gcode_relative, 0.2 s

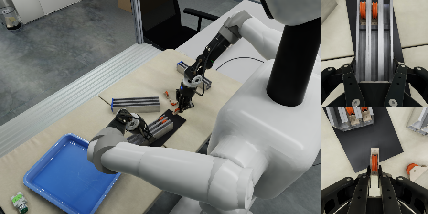R 373 -187 46, 9 19 -98, 91 -41 0, 14. L 400 20 41, -8 -44 -89, -98 18 1, 64. Camera -22 428 881, 43 -50 -75, -76 -65 0

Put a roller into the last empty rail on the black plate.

T1 G91 G1 X-7.3 Y7.8 Z-0.3 A-0.1 B0.0 C3.0 S0.0
T2 G91 G1 X0.0 Y0.0 Z0.0 A0.0 B0.0 C0.0 S23.4
